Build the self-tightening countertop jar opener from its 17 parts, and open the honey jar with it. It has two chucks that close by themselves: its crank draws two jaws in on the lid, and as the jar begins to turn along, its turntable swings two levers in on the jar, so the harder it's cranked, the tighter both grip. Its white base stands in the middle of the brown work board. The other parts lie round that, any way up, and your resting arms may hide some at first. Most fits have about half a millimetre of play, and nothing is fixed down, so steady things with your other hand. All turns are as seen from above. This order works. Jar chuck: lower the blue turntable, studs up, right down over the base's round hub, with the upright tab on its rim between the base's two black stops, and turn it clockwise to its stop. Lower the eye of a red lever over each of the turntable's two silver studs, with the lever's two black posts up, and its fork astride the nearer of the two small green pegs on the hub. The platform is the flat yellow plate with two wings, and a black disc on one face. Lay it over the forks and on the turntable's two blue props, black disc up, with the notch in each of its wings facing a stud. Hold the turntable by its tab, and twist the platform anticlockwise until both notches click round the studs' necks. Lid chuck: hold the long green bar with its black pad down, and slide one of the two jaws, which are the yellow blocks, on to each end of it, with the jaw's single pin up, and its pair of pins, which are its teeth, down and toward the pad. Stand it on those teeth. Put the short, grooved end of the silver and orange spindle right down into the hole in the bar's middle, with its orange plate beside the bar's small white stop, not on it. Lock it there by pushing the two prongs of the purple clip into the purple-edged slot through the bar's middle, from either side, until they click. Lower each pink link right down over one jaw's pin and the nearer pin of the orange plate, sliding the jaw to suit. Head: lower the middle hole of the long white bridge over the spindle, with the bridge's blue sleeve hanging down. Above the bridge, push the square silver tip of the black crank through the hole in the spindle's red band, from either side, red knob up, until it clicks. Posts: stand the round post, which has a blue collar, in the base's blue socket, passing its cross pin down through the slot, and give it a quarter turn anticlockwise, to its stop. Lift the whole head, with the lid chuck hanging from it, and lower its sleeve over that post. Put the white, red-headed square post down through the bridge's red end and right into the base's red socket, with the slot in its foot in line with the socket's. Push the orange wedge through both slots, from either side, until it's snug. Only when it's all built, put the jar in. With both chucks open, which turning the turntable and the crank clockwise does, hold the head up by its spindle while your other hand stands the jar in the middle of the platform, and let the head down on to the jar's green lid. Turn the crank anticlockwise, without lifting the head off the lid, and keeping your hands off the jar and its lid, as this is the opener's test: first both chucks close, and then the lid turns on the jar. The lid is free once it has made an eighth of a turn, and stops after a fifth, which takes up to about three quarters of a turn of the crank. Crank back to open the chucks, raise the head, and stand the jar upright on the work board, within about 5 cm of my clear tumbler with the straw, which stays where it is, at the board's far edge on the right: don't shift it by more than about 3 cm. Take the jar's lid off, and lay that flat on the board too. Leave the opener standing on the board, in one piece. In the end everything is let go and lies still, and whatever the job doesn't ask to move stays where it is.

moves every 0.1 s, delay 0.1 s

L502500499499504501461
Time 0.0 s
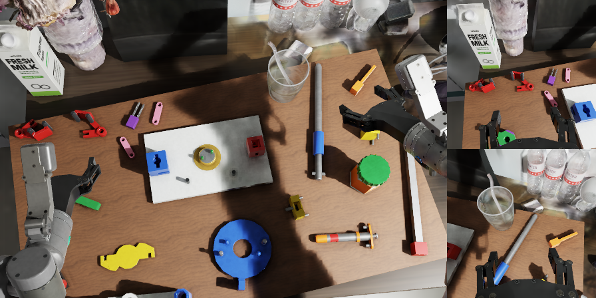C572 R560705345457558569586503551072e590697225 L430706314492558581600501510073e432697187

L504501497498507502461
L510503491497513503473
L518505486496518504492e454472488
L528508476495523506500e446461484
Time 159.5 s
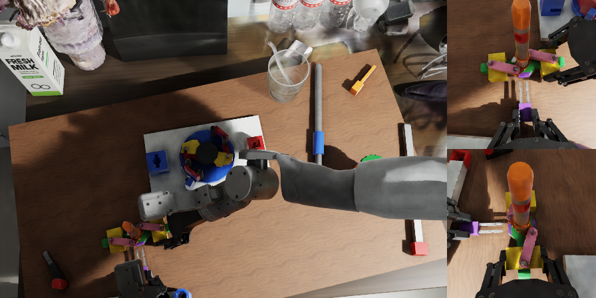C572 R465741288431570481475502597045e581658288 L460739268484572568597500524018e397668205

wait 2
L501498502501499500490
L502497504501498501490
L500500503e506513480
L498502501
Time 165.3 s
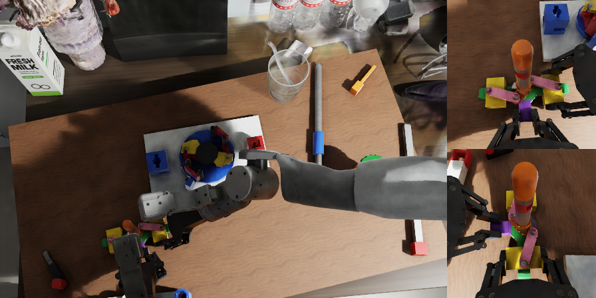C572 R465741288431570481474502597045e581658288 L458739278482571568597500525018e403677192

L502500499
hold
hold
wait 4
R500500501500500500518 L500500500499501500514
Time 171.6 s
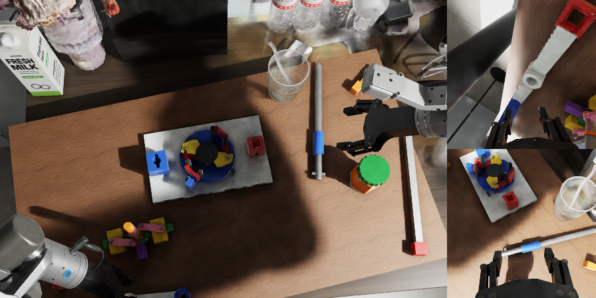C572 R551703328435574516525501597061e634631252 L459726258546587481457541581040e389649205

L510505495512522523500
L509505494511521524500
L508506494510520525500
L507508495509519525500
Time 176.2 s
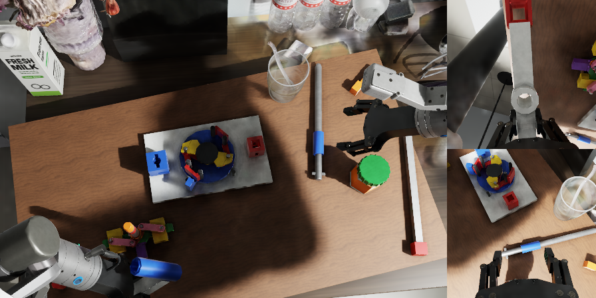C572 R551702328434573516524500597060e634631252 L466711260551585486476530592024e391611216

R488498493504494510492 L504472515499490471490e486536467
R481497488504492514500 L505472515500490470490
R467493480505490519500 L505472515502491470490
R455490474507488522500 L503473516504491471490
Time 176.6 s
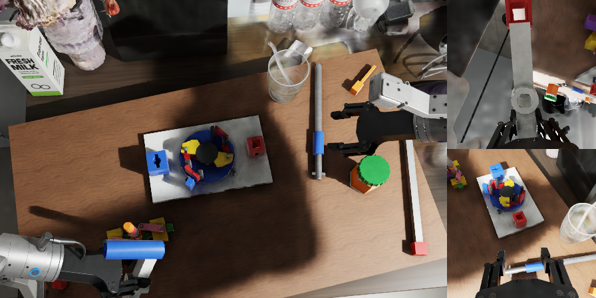C572 R544699325420558514515497599051e634632252 L468699266583555495479539590024e386623205

R448489469507487523500 L504473516507492472490e498523492
R446488468506486523500 L504474515510492473490e499524496
R446488468506486523500 L505473516514492474490
R447488470506488523500 L506474516516493476490
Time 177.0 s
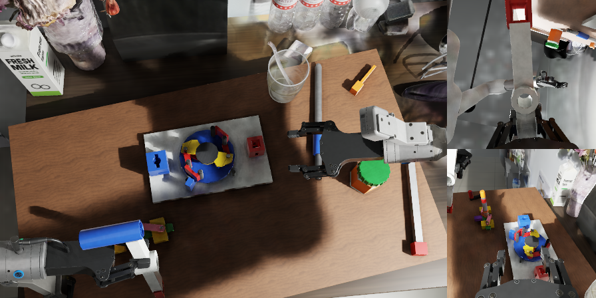C572 R523692313404526501497488599051e630637257 L470686273598516511484532593024e386630203

R447488470506488522500e478538522 L507474517520494480490
R446487470507487522500e472544522 L507475516524495484490
R446485472507487523500 L507477516527496490490
R445486472507487523500 L508479516529497495490
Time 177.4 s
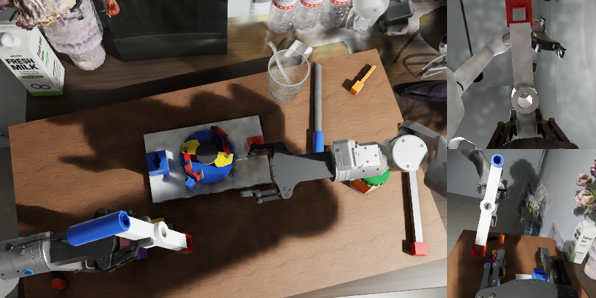C572 R502685300402494483485476596051e620651267 L472675280597485519481504598024e387635210

R453487477506489520500 L506484514525498499490
R461490482505491517500 L504490510521499503490e502508504
R472493490502495509500e473526503 L502496506515499504490e500508498
R478495494e486518496 L500497505511499502490
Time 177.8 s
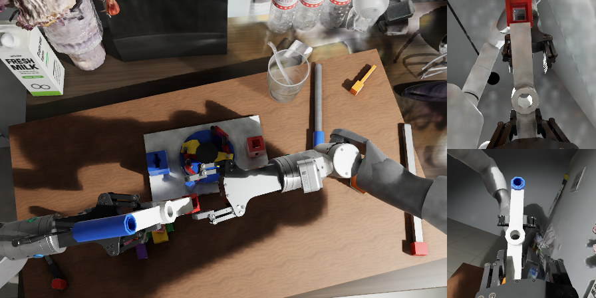C572 R484679291410471468479464591051e604665274 L475670284597482515480471594024e388638215

R490497498 L499499503505500501490
R497498498 L500498502
L500497501
L500497501
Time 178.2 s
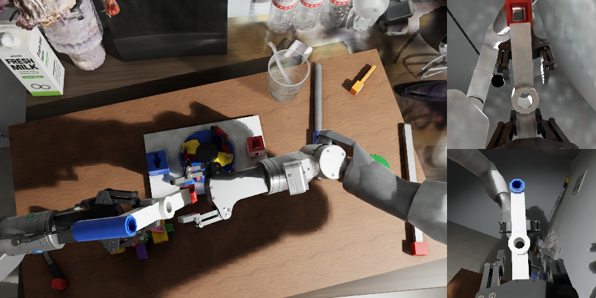C572 R481678290411469467479464591051e601669273 L474670284597483514481464591024e388639215

L500497501
L500497501
L500498501
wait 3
R492499497500501500500
R487499495
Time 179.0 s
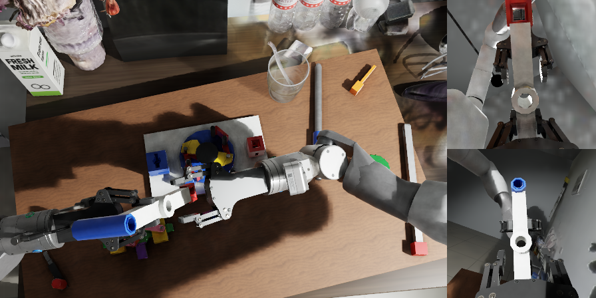C572 R480678290410470468480464591051e601669273 L474670285597482514480464591024e388638215

R487498493500501500500
R490498496
R492497496
R493497498
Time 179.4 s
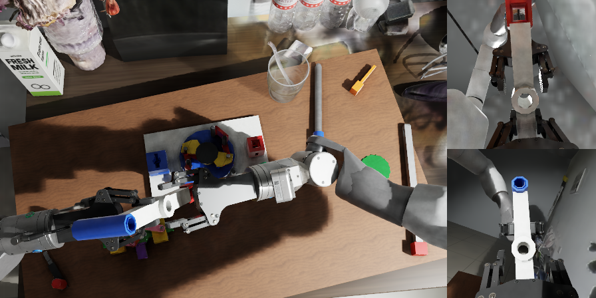C572 R476678287410470469481464591051e600670273 L474670285597482514480464591024e388638215

R494497498
R495498499e498506497
R495498499e497506497
R495498498
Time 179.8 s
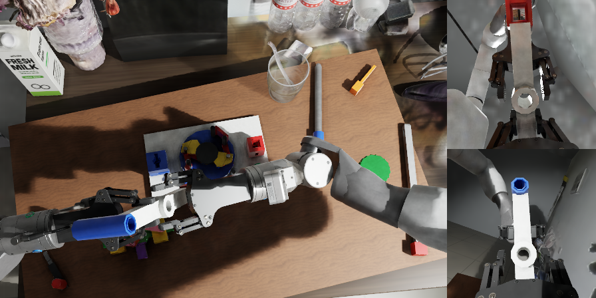C572 R474677287410470469481464591051e599671273 L474670285597482514480464591024e388638215

R495498498
R497499499500500500469
R499500500501500500469
R500500500501500500479
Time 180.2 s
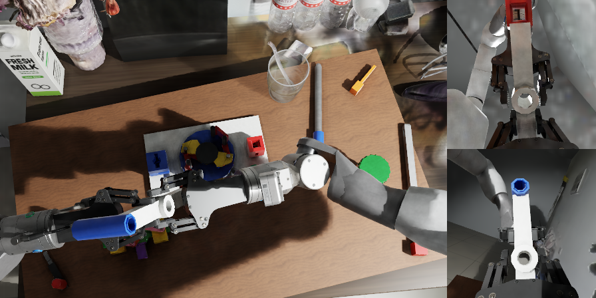C572 R472676286410470469481464591036e598672272 L474670285597482514480464591024e388638215

R500500500500500500489
R500500500500500500489
R500500500500500500489
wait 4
L500500500500499500514
L500500500500499500511
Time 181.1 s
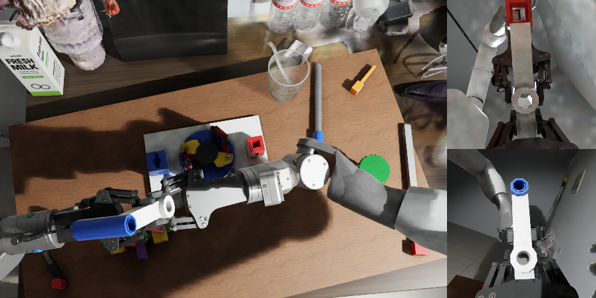C572 R472676286410470469481464591032e598672272 L474670285597482514480464591025e388638215

L500500499500500500508
L500501498
hold
hold
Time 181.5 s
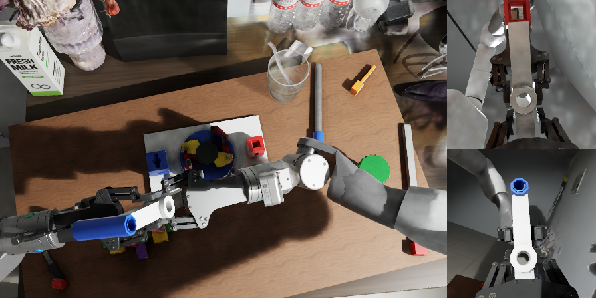C572 R472677286410470469481464591032e598672272 L474669285597482515480464591034e388638214

L492502499
L484504498
L469507502500495501500
L460507504500491501500
L454504521500480500500e494502469
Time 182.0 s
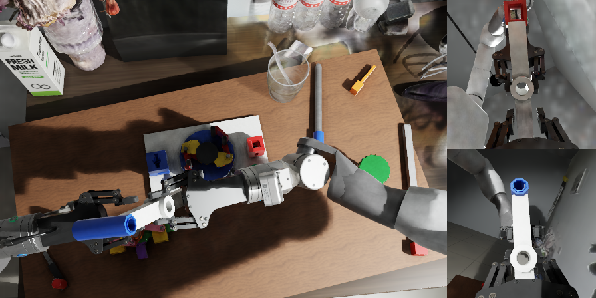C572 R472676286410470469481464591032e598672272 L466670284597482518477464590034e387638211

L453502537499471500500e495501467
R500501500499501496490 L456498543499468500500
R499502501498503493490 L463496542500468500500
R499505505497507489490 L474496532496471498500
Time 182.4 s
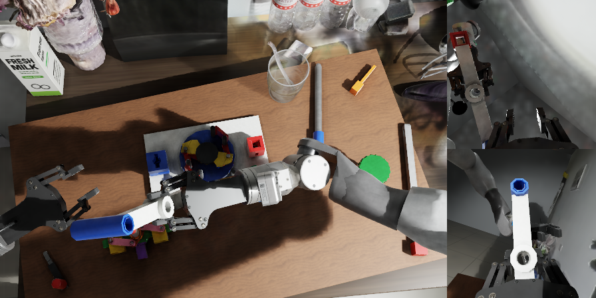C572 R472677286408473471481466592032e600671272 L447671299581483555442464573034e386637199

R498508507495509486490 L482498521492474496500
R498512509493511481490 L487501508484480492500
R496515512491513477490 L488503498478484488500
R496516513491514476490 L486503494476485488500
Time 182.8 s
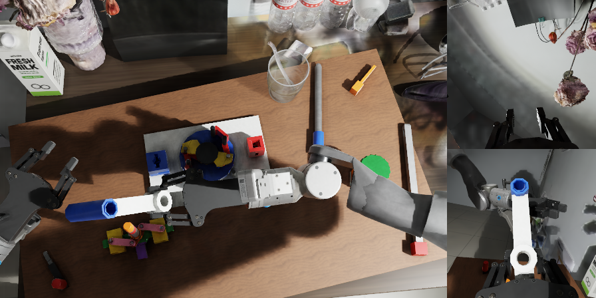C572 R470683291401496487488479597032e607666271 L437671307555490583417481553034e386634188

R495516513492514476490 L483503493477485487500
R494516513492513476490e496497506 L481502494478485487500
R494515513491513477490e487503510 L480504494477485487500
R493512514491514478490 L480503494477485487500
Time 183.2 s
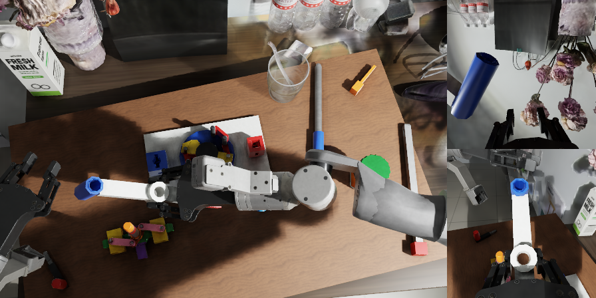C572 R468692297406533506505494600032e607662273 L429674305534512593407515532034e389629175

R492512513492513477490 L480503494478485487500
R492506511494511480490 L480504494479485486500e506490487
R493502510495509484490 L480504495479486486500e503491493
R496501508497507489490 L481508494477486487500
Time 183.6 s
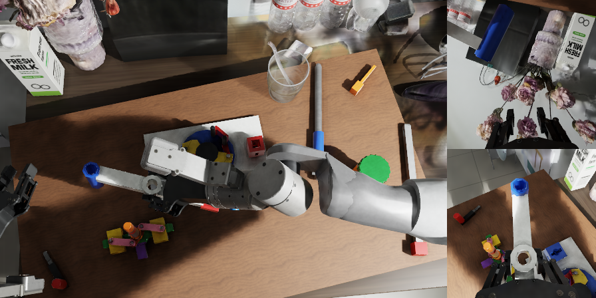C572 R466699301425564516522501597032e596665279 L420678302518537591410543500034e392626167

R497498506498505493490 L481506495478485486500
R498498504499503497490 L482504496480485486500
R498498503e500488508 L482505497480485486500
R500500503e504483509 L483507498480485485500
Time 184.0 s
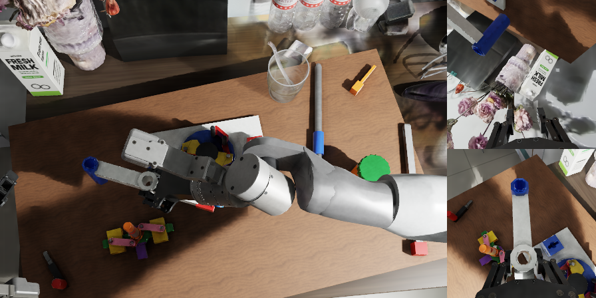C572 R465699301432571518528502596032e588666281 L412682298511563577426557464034e392626168

R503500506 L484507499480485485500
R502499504 L486508499480485484500
R501500503 L488508499481484484500
R500500502e502486507 L489509500481483484500
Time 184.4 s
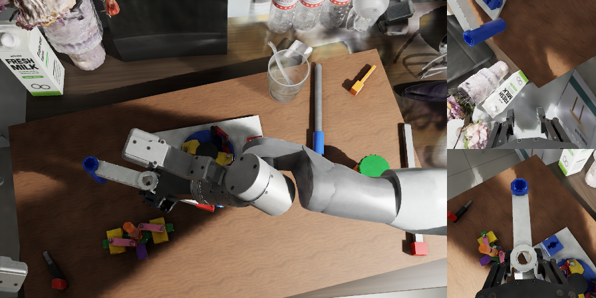C572 R465699302432571519528501596032e589663283 L407687296514581558453556432034e389629177

Re503483508 L492510500481483483500
R502500503 L495511501482483482500
L498512501483482482500
L503513501484481482500
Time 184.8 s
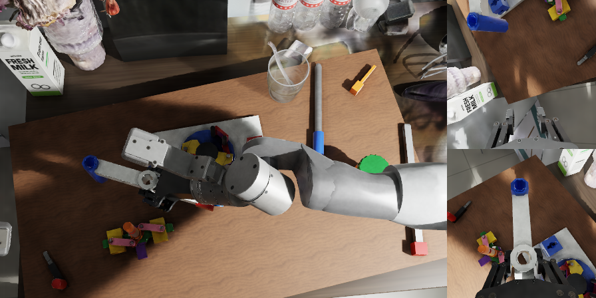C572 R465699302432571519528501596032e590660285 L405691294523588541483545412034e386631186

L507515501484481482500
Re502487506 L513517501485480481500
Re502486506 L518518502487479481500
R501500502 L525519503490478481500
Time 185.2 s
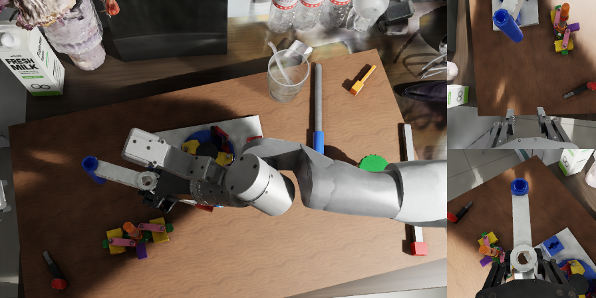C572 R465699302432570519528501596032e590658286 L409696295540586531525522406034e386633194

L532519504491476482500
L532517501494480485500
L529513501497483489500
L518509499498487493500
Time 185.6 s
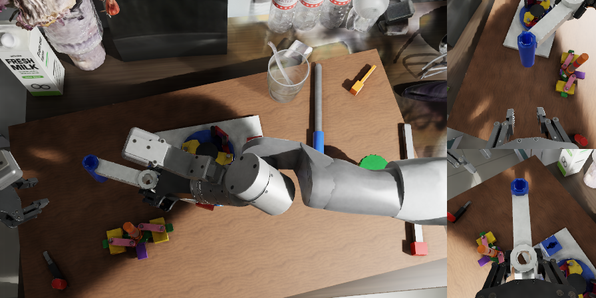C572 R465699303432571520528501596032e590656286 L421702298550577539558504418034e386634194

Re501491504 L512506498499492495500
Re500492503 L504503498500496497500
L501503498
hold
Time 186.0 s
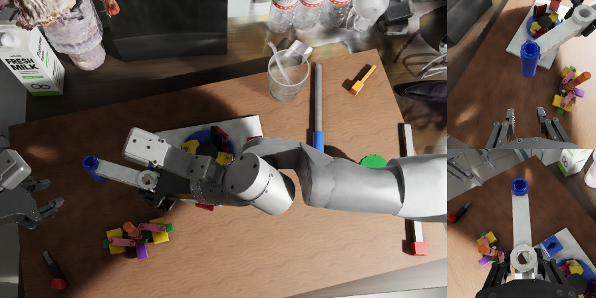C572 R465699302432571519528501596032e591655287 L425703298550574544566500425034e386634192

hold
hold
hold
hold
hold
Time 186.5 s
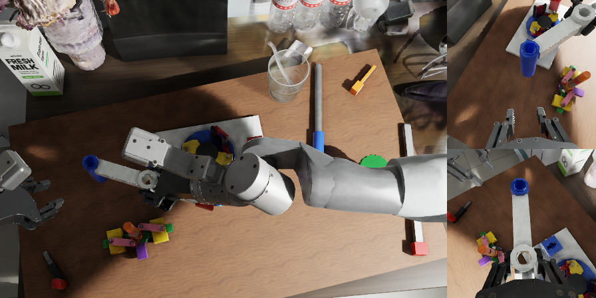C572 R465699302432571519528501596032e591654287 L425704298550574544566500425034e386634192

hold
R504500492
R508500485501499500490
R507501468
R505501458
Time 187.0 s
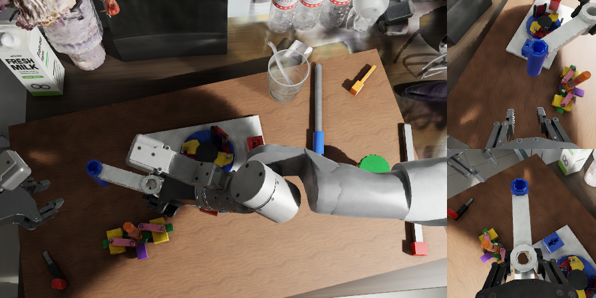C572 R467699299432570521529500596032e592655286 L425704298550574544566500425034e386634192

R484504459500498499490
R466507469
R466507481500497500490
R476508492
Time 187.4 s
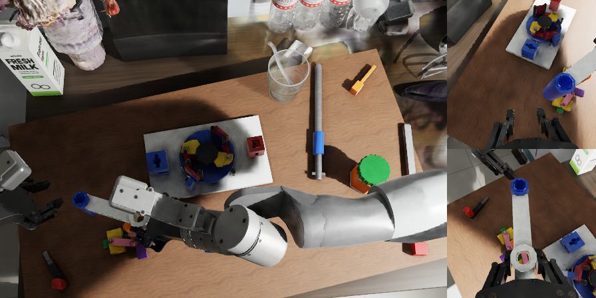C572 R462700287433571521528498596032e586660286 L425704298550574544566500425034e386634192

R484508500
R487507499
R492508499
R495509499 L502499499
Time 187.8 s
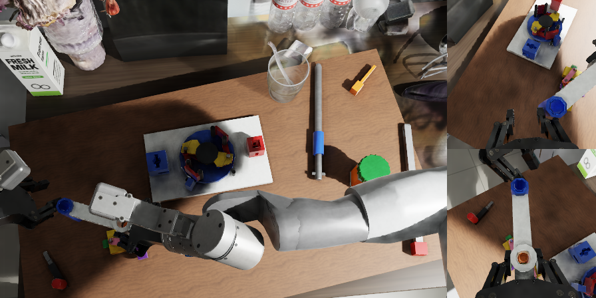C572 R455703285432571520526498596032e579662287 L425704299550574544566500425034e386634192

R498506500 L502499498
R499502501 L502499498
L502500499
L502500499
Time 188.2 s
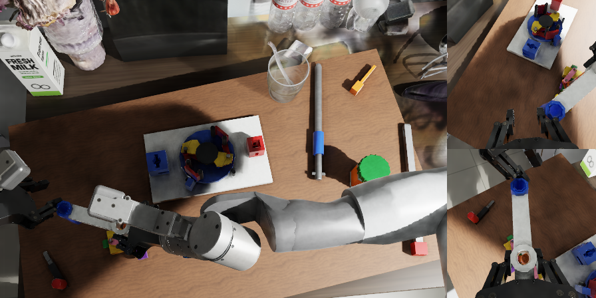C572 R454705285432571519526499597032e578662287 L425704298550574544566500425034e386634192

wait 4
L494498502
L487496505
R499499502 L490484511499506504494
L495472516499512508494
R499499498 L520463517496513512500
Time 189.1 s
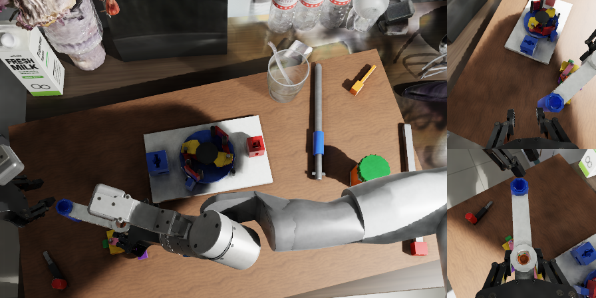C572 R454705286432571520526498596032e578662287 L423701299551577538560499420031e386635196

L539464513492512516500
L540477496491498513500
L525493480492481510500
L506507470493474508500
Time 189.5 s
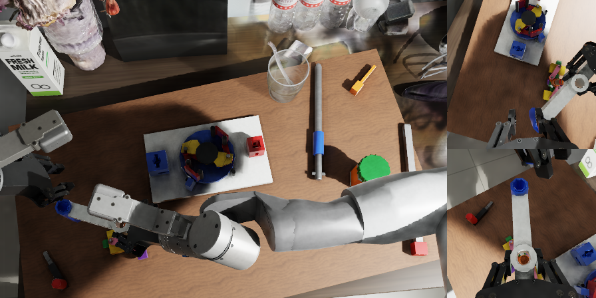C572 R454705286432571520526498596032e578663287 L435691300537589524559498419029e387634209

L497512469494472506500
L489517470495471504500
L479519467495465505500e497476470
L473525461494459505500e498489465
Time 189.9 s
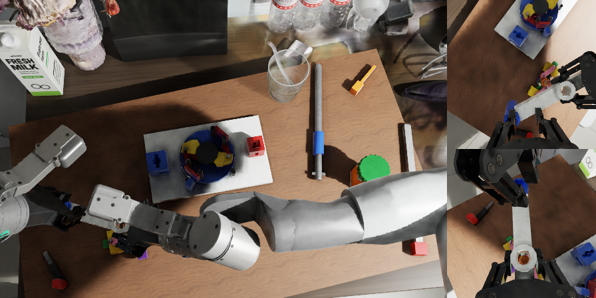C572 R454705285432571520526498596032e578663287 L437694291526593528580495441029e386630203

L470531455493455505500e499498463
L467537450491451505500e500503462
L465543446490449504500e501506463
L464548445489449504500e501507468
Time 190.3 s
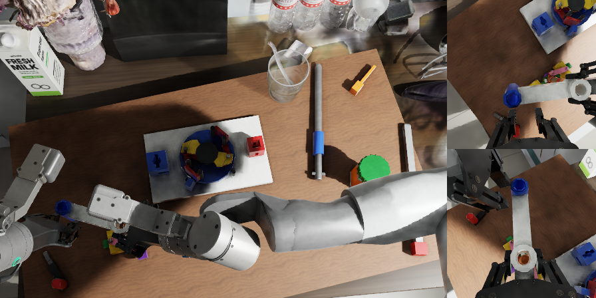C572 R454705285432571520526498596032e578663287 L432701284513593534597495476029e386629194

L467551448490453503500e502506476
L477550462493463502500
L483547476496469501500
L488545485497475501500
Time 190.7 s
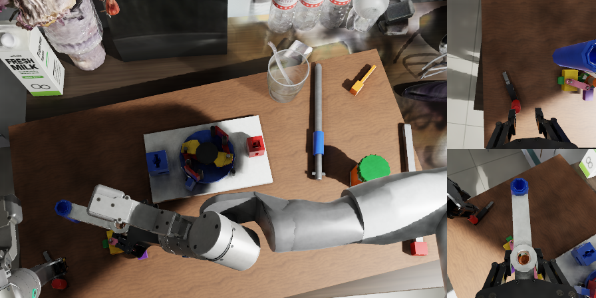C572 R454705285432571520526498596032e578663287 L422720268492596526593497537029e386631188

L490543490497480502500
L493533496498489502500
L494524499499496501500
L494513501
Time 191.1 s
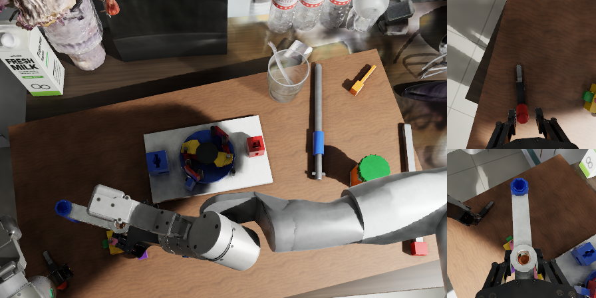C572 R454705285432571520526498596032e578663287 L420734265486597522582499558029e386633195

L495505500
L496501501
L496500500
L496500500
L496500500
L497500500
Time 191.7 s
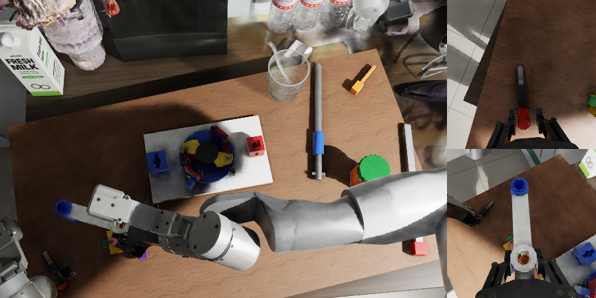C572 R454705285432571520526498596032e578663287 L419736265486597521581499558029e386633196

L498500500
hold
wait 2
R501501502500499500490
R502502504499499501490
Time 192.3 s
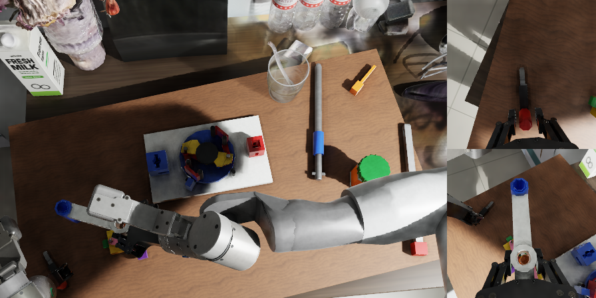C572 R454705285432571519526499597032e578663287 L419736265485597521581500558029e386633196

R503505506
R502508505
R501506502
R502506501
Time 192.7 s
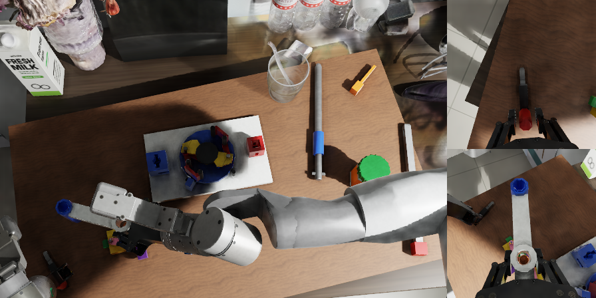C572 R454706286431570518525500597032e579662286 L419736265485597521581500558029e386633196

R501506501
R501507502
R501506502
R501507501
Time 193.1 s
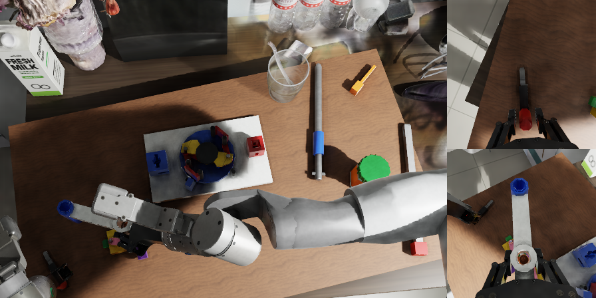C572 R454708286431570518525500597032e579663286 L419736265485597521581500558029e386633196

R501508501
R501508501
R501508501
R501508501
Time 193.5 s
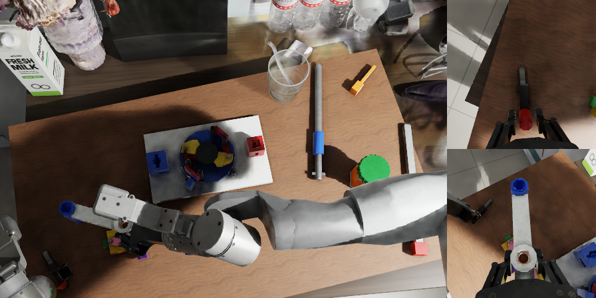C572 R454710286431570518525500597032e579663286 L419736265485597521581500558029e386633196

R501507501
R501507501
R501508500
R501507500
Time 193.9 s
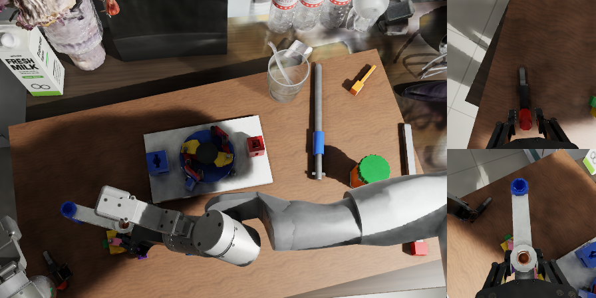C572 R454712286431570518525499597032e579664286 L419736265485597521581500558029e386633196

R501507500
R500507501
R500507500
R501509500
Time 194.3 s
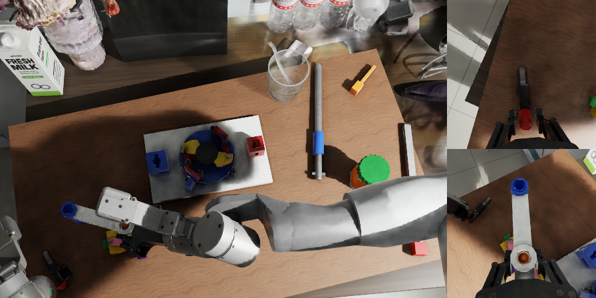C572 R454713286431570519525499597032e579664285 L419736265485597521581500558029e386633196

R502511500
R500500500500500500490
R500500500
R499498501
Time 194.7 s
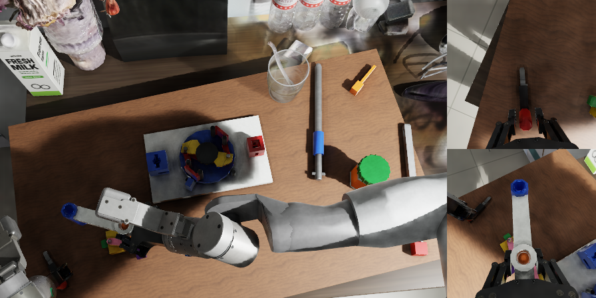C572 R453714286431570518525500597032e579665285 L419736265485597521581500558029e386633196

hold
R500499502
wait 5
R500500501500501499490
R500503501
R500505499
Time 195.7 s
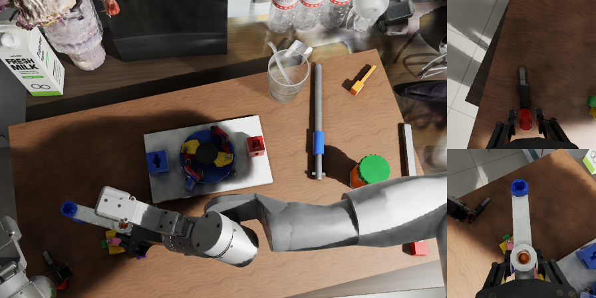C572 R453714287431570519526499597032e579664285 L419736265485597521581500558029e386633196

R500508499
R501508499
R502510499
R503512498
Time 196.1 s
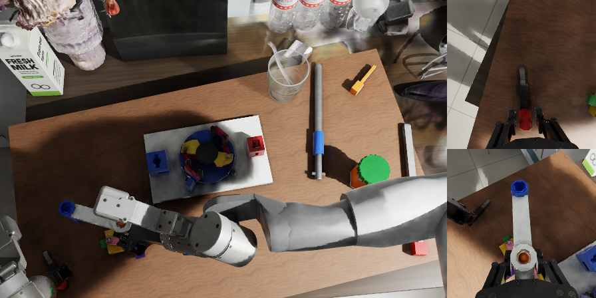C572 R452714287430569519526499597032e578665285 L419736265485597521581500558029e386633196

R503514498
R502509498
R501507498
R501508498
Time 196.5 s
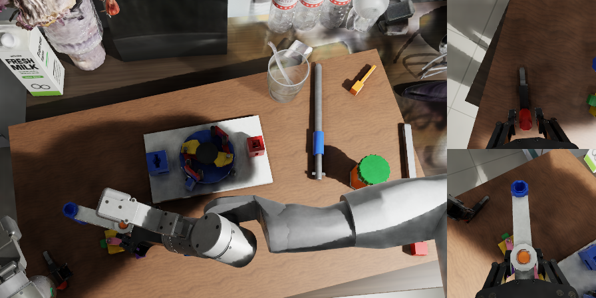C572 R453717287431570519526499597032e578665285 L419736265485597521581500558029e386633196

R502510498
R501507499
R501508499
R501508499
